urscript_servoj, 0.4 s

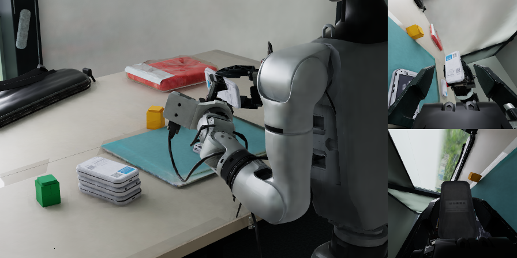R joints -15 1 -12 -20 86 43 -23, 345 -50 119, 86 51 -6, 11 -30 -95, 60. L joints -4 1 2 -22 -81 36 4, 305 26 125, 82 -56 8, -22 -19 96, 74. Camera -626 849 550, 71 -60 -37, -65 -76 0
servoj([-0.2677, 0.0247, -0.2178, -0.3473, 1.4952, 0.7541, -0.3933]) # right
rq_move(69) # right
servoj([-0.0716, 0.0255, 0.0264, -0.3868, -1.4185, 0.6276, 0.0770]) # left
rq_move(23) # left

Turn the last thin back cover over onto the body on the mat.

servoj([-0.2641, 0.0359, -0.2426, -0.2967, 1.5521, 0.7656, -0.2644]) # right
rq_move(104) # right
servoj([-0.0886, -0.0117, -0.0333, -0.3245, -1.4506, 0.5695, 0.0097]) # left
rq_move(22) # left
